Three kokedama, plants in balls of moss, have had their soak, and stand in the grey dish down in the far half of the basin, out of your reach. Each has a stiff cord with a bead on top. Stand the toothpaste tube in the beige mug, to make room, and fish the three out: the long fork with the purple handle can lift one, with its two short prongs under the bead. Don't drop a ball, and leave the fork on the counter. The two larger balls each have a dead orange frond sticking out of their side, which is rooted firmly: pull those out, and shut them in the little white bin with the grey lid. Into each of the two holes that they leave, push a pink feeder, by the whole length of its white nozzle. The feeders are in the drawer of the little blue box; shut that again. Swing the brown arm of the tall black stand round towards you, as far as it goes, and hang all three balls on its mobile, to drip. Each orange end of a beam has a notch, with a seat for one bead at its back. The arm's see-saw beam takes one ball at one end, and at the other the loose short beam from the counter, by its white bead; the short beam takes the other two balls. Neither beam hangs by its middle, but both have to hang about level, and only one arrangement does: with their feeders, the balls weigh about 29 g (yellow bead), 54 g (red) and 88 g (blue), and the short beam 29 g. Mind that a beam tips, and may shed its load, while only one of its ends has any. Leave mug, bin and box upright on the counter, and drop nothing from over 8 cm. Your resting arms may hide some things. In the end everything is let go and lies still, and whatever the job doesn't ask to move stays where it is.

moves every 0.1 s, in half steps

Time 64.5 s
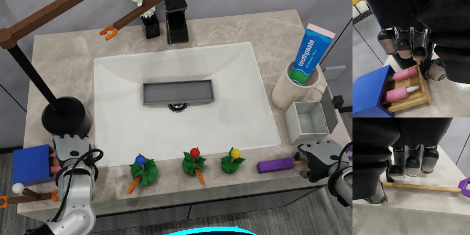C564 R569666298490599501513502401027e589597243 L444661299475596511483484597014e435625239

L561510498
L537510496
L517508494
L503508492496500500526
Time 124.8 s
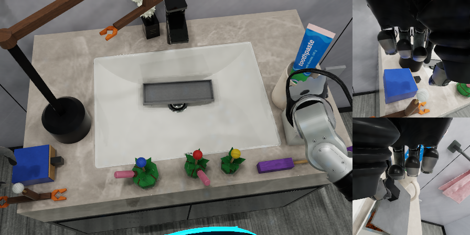C564 R565643322547588503503502400015e578614261 L419635281548588495512499599032e428606230

R494538499505502430490 L469526471
R498536500505502436490 L482522476
R502528498503502450490 L490510479492498501500
R504522498502502460490 L497502492
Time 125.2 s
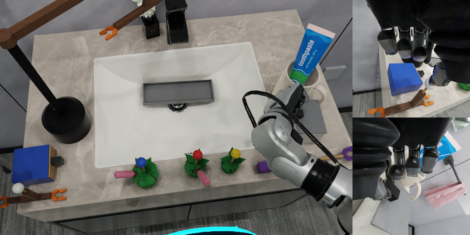C564 R563648322573568505505503400015e572618265 L416638278549587494514500599032e429609236

R506512499502502476490 L496500496
R506504501501502488490 L498498498
R508500501501502494523 Le499498492
R506502501500502496523
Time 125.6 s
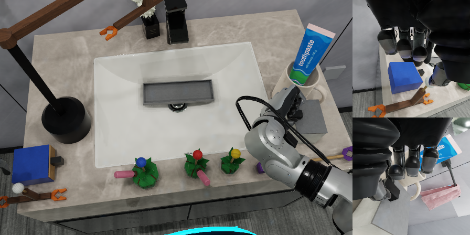C564 R564649322577564506505503400023e570619266 L416639278549587493513500599032e429609236

R506500501500502496516
R504500500500502496505
hold
hold
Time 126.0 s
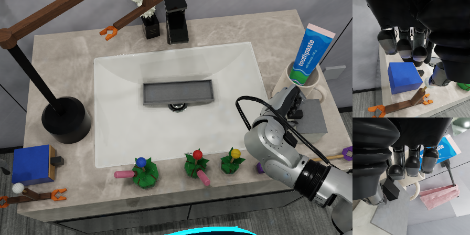C564 R564649322578563506504504400031e570620266 L416638278550587493513500599032e429609236

hold
hold
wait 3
R498476504 L510518497
R497452508 L521538496
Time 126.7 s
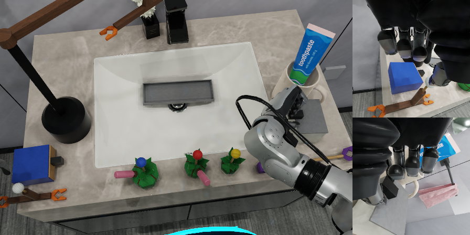C564 R565648322579561503503502400031e570619266 L416640277550586494512500599032e429609234

R487444511499496508500 L526542497
R479448510499494514500 L526534505
R458462502491490531500 L516520504
R438470496483486545500 L508514501
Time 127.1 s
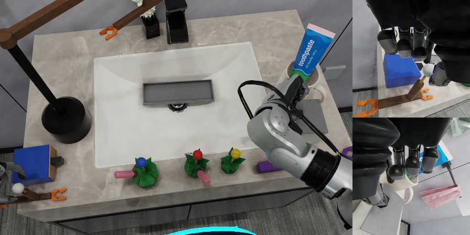C564 R561642322572569502506497400031e571614268 L420645277550586494513499599032e428610229

R414472491474480562500 L502506498
R401470488469476571500 L498504498
R393466487466476577500 L498504496
R389466487468476579500 L498504498
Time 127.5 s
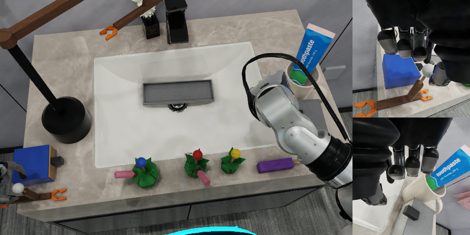C564 R545638319541591491521481404031e569611270 L420646278550586494513499599032e428610229

R387466486466476579500 L498504496500500500473
R389466485466476579500e484482516 L498502500500500500473
R389464485466476581500e482486516 L500500500500500500490
R389466483466476581500 L500500500500500500492
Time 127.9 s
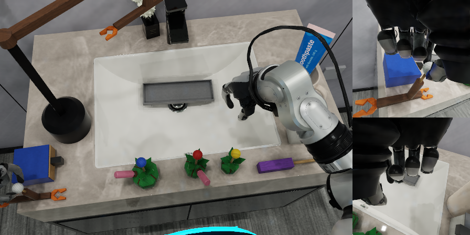C564 R527635316501596472542474413031e566610273 L420646277550586494513500599019e428609228

R387466482465476583500 L504474496500498500492
R389460485468476581500 L507450493500498500492
R391456487468478581500 L520426502
R393456487466478581500 L532412519509502495490
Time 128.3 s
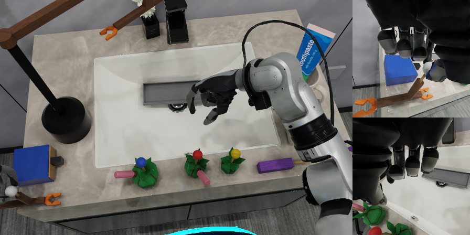C564 R508632312466578448564478426031e558613276 L421639275547588490512504599019e428602225

R397458487468478579500 L546418543509504495490
R401458488468480577500 L558428562511506493490
R420462492475486564500 L568432577509506493490
R440466496483490551500 L573440574498506496490
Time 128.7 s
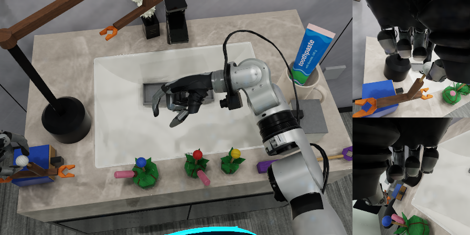C564 R493629309448548430577492437031e546614278 L431624287550587495518495598019e428597228

R468474501493496531500 L577452570492508499490
R484478502498498518500 L580460566488510503490
R496482504503500508500 L587470557490512503490
R492480501505500507500 L594476548490512503490
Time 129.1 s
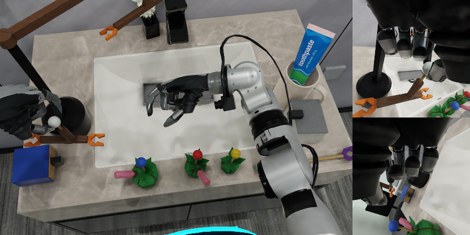C564 R491628309445541428578495438032e542612279 L447615299550586490526496596019e429602240

R492478501505500507500 L606492529492514503490
R492480503505500507500 L619498518494514503490
R496488504 L624510503498512504490
R498494502 L627512497500512502490
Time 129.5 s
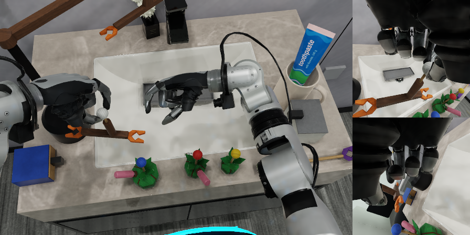C564 R490626309444541428578498438032e542612279 L467615302548586482534500594019e432603249

R496496500 L605514495502508502490
R498496500 L585510497502506502490
L544504501
L522498502
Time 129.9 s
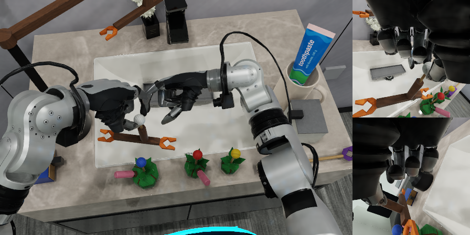C564 R490626309444542429578499438032e542612279 L480617301547586479538502593019e435605253

L506494505
L506492505506500501490
L506492505506502501490
L504492502506502501490
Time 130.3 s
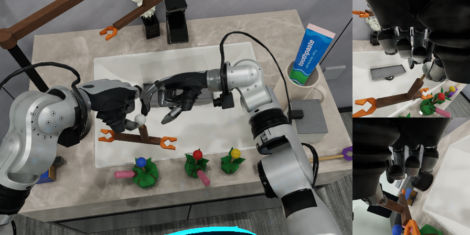C564 R490626309444542429578499438032e542612279 L480617301547586480537501593019e435605253

L502492502
L502494502
L502496502
hold
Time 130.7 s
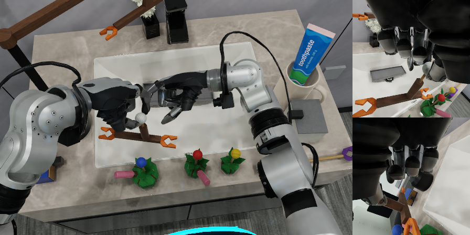C564 R490626309444542429578499438032e542613279 L480616301547586481538500593019e435605254

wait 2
R486510484
R471520469
R465520464
R471516469
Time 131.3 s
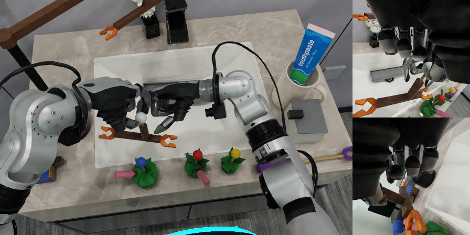C564 R486628305444541428579500438032e544618276 L480616302547586481538500593019e435605254

R482512482
R489510489
R494506495
R500508498
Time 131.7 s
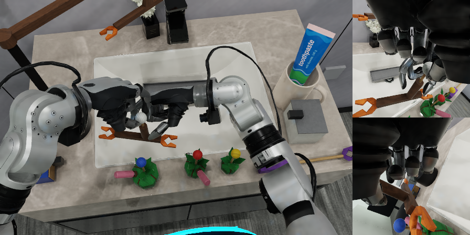C564 R484629303444542428579500438032e544621275 L480616302547586481538500593019e435605254

R502508500
R502508500
R502508500498502498466
R500504500500502498466
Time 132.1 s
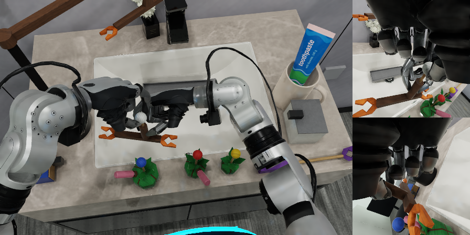C564 R484630303444541428579499438013e544621275 L480616302547586481538500593019e435605254

R500502500500502498489
R500502500500500498489
R500502500500500498489
hold
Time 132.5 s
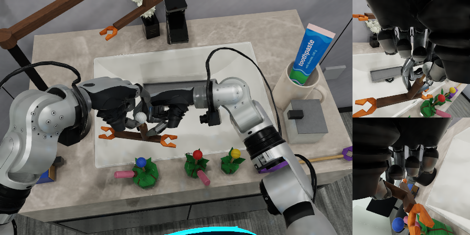C564 R484630303444542429578499438013e544621275 L480616302547586481538500593019e435605254

hold
hold
hold
L500498500500500500520
R502502500 L500498500500500500520
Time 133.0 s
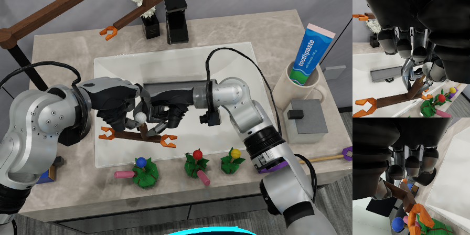C564 R484630303444542429578498438013e544621275 L480616302547586481538500593025e435604254

L500476502500500500514
R502496502 L502454504
R500496502 L501442506
R500496502 L497444506
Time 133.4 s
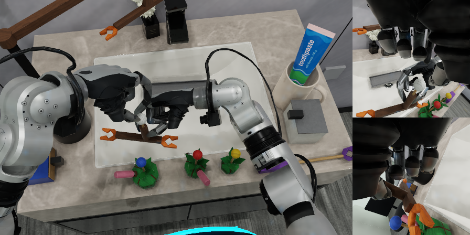C564 R484631303444543429578497438013e545622274 L481608303546587483538497592032e436602255

R518482482502504502490 L482472500499482486500
R538470464500506502490 L468498495507466473500
R560458440502510502490 L460514496519452456505
R568450425502512502490 L466508503532450447505
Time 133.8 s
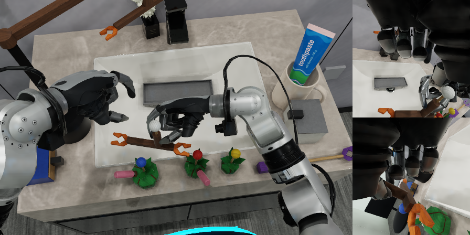C564 R492627296441542431575497434013e555626269 L475610302563578499516489598034e433606248

R579458418502514502490 L470506519540450440506
R581464418502514502490 L470498535547450438500
R586480422502518502490 L474496556551454435505
R590492427502518502490 L473500566551458435500
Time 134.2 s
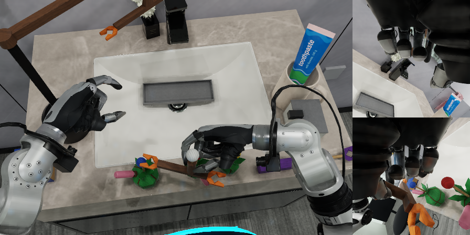C564 R507624282435542437568497427013e570630254 L472615309583543536477468592038e434622238

R595504433502520502490 L472504580549464433500
R601512438504520502490 L471512586545470432500
R610522449506522501490 L475510588540480428505
R615528458506524499490 L475500588536488427505
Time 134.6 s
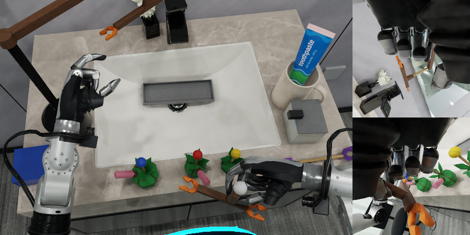C564 R525627271427541445559497419013e577631233 L468616326582491557444463574041e448636244

R619538480506526499490 L468480579530496423500
R621548494504528500490e505482434 L458468572526500420500
R610556523502528500490e511484475 L446446553521506418500
R598560544500528500490 L442434540514510421500
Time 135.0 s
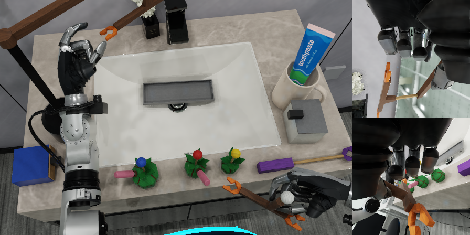C564 R544634272419542458546500411013e578630224 L462608339565446554429484569041e460633259

R564552559500524500490 L450436521508512439500
R542548559494520497490 L467442513507514452500
R521536532492512497490e508492519 L491464505504512476500
R513524511492508497490e510490503 L508474501505508492500
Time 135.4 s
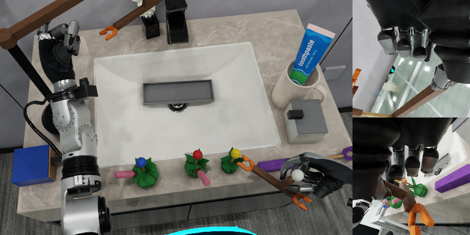C564 R550640281416542466538501408013e578631230 L454601342548429552429502570041e461629263

R507514495494502497490 L518482498504508502500
R505508494 L520482498506506505500
R505508494 L520484498504506504500
R505506494 L520486498504506504500
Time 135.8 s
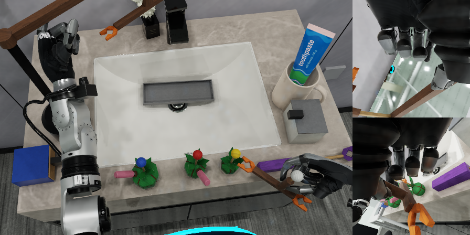C564 R550641281416542466538500407013e578630230 L455600341549429550429502571041e461629263

R504504496 L518488498504506502500
R504502498 L510496499
L506498501
L504498500
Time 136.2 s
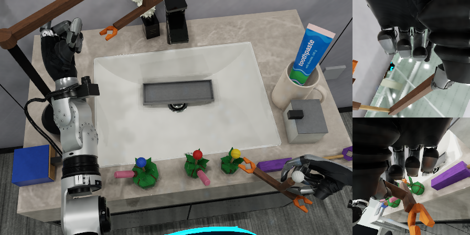C564 R551641281416542466537499407013e578630230 L456599341550429549431501572041e461628263

hold
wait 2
R489500507500502502490
R480498514
R472498519
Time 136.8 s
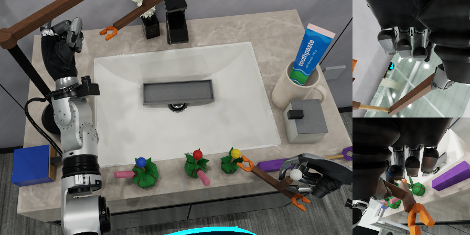C564 R549641282415541466536499407013e578631230 L456599341550428549431501572041e461628263

R470500521
R468502523
R468502523
R478488514
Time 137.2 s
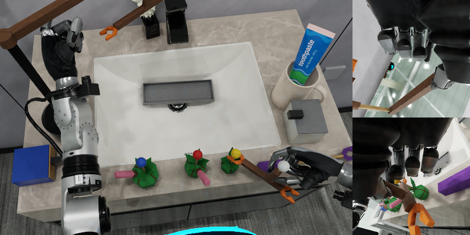C564 R545641286415541466536499407013e578631232 L456599341550428549431501572041e461628263

R489474505
R496462502
R498454502
R498468502
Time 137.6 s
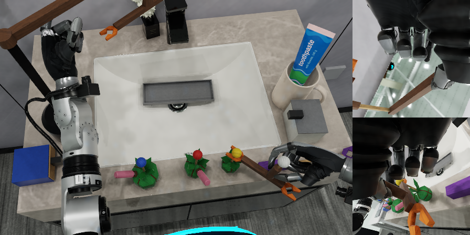C564 R544636286416541465537498407013e579630232 L456599341550428549431501572041e461628263

R498482502
R500494502
R500496504
R500496504
R500496504
R500496502
hold
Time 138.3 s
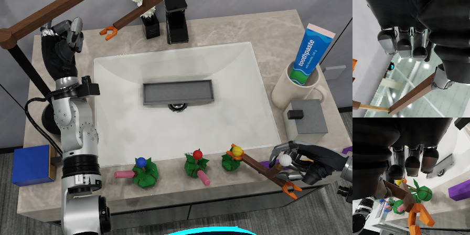C564 R544634286415541466537499407013e579629232 L456599341550428549431501572042e461628263

hold
hold
hold
R495496512500500502490
R490494523
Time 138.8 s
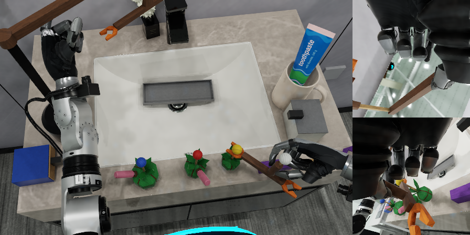C564 R543633287415541467537500407013e579629234 L456599341550428549431501572042e461628263

R478492538500500504490
R471496547
R455494564500502502490
R442496572
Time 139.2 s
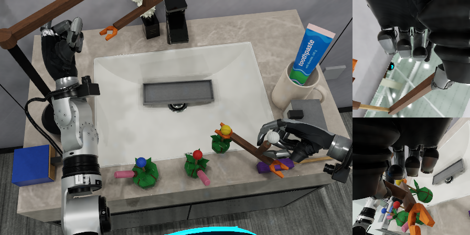C564 R537630297414539468537504407013e577630243 L456599341550428549431501572042e461628263

R426498575498502502490
R416502572498500502490
R405508565
R401512560498500500490
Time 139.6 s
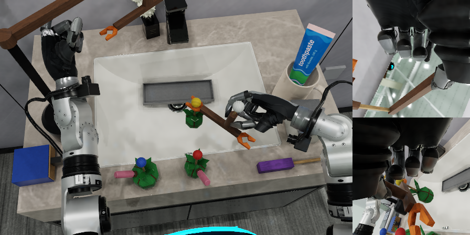C564 R522628309413537468536506407013e570630255 L456599341550428549431501572042e461628263

R396516550
R393520541500500498490
R397524522
R401528508502500498490
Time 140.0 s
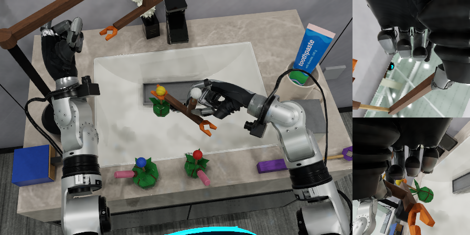C564 R504630316412535469536506407013e560631262 L456599341550428549431501572042e461628263

R417528489
R430526479
R455524467504498498490
R470524461504496498490
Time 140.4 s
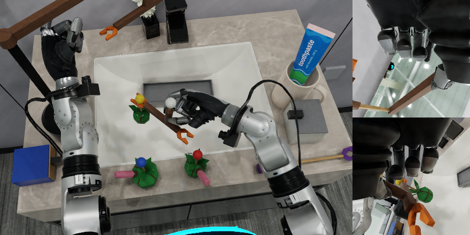C564 R495635312411534469534506406013e555634261 L456599341550428549431501572042e461628263

R488520465506496499490
R495512469506496499490
R498506478506496499490
R500504484506496499490
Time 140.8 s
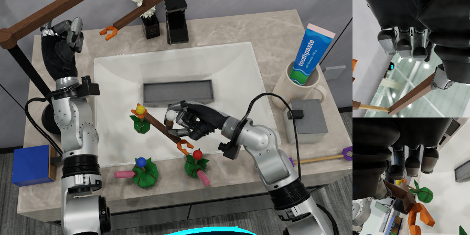C564 R495638308411534470534506406013e557637257 L456599341550428549431501572042e461628263

R497502490504496498490
R495500491
R493498493
R493498493
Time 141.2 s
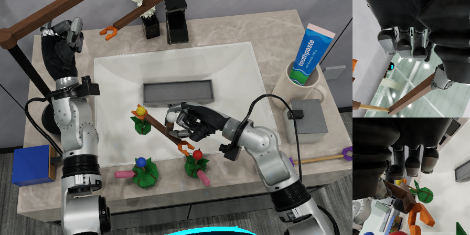C564 R495638308411534470535507406013e557637256 L456599341550428549431501572042e461628263

R494500495
R494500495
R494500495
R494500495
R496498498
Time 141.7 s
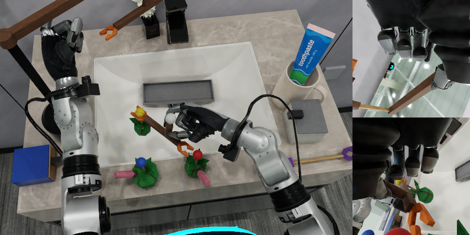C564 R495638307412535469536507407013e557637256 L456599341550428549431501572042e461628263

hold
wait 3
R509500493
R518500486
R526500481
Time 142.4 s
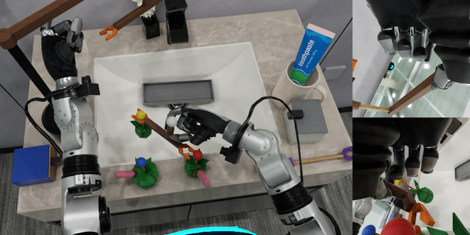C564 R496639306412536468537508407013e558637255 L456599341550428549431501572042e461628263

R530498481
R530498481
R530496481
R519482488
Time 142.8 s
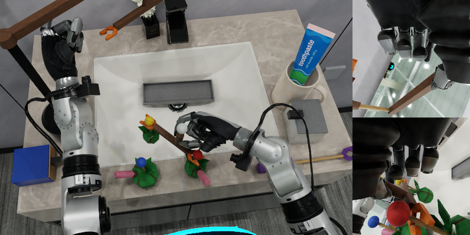C564 R500638302412536469537508407013e561638252 L456599341550428549431501572042e461628263

R511468495
R504462500
R504460502
R504472502
